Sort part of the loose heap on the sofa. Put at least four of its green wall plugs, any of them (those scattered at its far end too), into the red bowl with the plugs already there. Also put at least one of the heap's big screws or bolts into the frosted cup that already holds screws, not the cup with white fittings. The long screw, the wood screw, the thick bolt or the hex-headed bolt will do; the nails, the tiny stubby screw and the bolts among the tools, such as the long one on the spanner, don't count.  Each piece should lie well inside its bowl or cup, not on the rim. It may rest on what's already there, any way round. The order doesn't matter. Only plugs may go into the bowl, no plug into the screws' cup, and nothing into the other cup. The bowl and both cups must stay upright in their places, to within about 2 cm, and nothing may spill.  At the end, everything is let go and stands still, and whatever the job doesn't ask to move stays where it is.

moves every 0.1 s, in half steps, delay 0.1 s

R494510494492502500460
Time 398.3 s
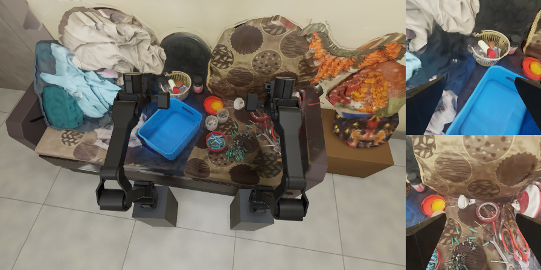C563 R560672379501566575600503496087 L445673384503566575600501495087

R487520487484504503460
R475540471476506505460
R464554462474506505467
R450576448470508505489
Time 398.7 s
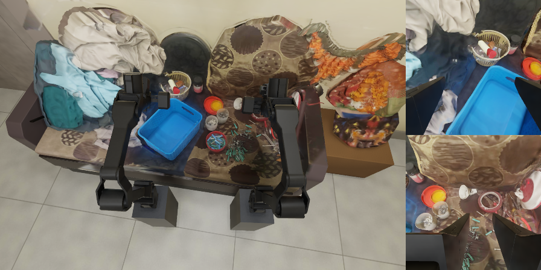C563 R556678375502575566600504493025 L445673384503566575600501495087

R443588439468508505495
R439596433466510506506
R437596433464510506500
R435596431464510506500
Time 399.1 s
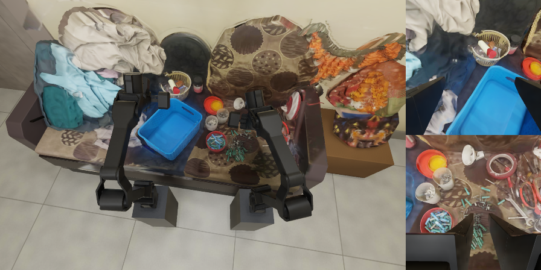C563 R545695362503588547599504486018 L445673384503566575600501495087

R437596433462510506500
R443594439464508506500
R448592446464508508500
R462586460468508505500
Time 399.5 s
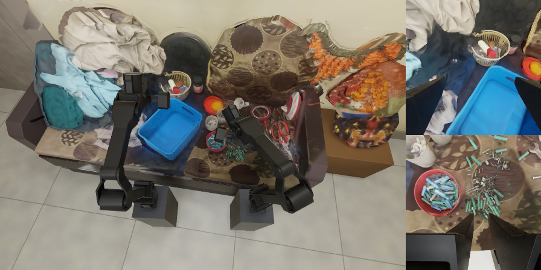C563 R533714349503597524597502478018 L445673384503566575600501495087

R473580471470508505500
R483566483474506505500
R492554492478506503500
R496538496488504503500
